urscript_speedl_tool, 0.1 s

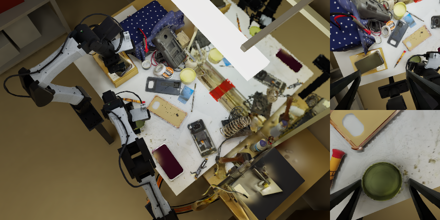R -127 1323 363, 34 94 8, 29 -2 -96, 97. L -180 1104 567, 32 94 14, 35 2 -94, 98. Camera 1338, 0 95 30, 100 0 0

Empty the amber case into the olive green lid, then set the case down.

speedl(in_tool([0.042, -0.008, -0.093, 0.21, -0.04, 0.01]), a=5) # right
rq_move(0) # right
speedl(in_tool([-0.007, 0.046, 0.062, -0.19, 0.09, 0.21]), a=5) # left
rq_move(1) # left
